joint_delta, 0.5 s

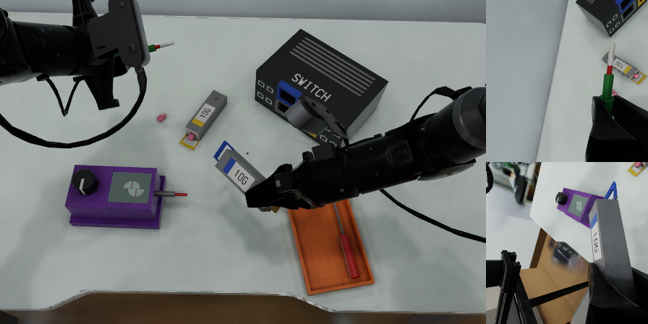R joints 20 119 -41 -83 -53 89, 243 -30 167, 0 83 -56, 33 -53 -78, 24. L joints -12 109 -54 64 -17 5, 440 152 220, 60 -39 -70, -79 -20 -57, 15. Camera 1 0 707, 48 -1 -88, 0 -100 1

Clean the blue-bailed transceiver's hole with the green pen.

R504500505497497499476 L568472590534332778485
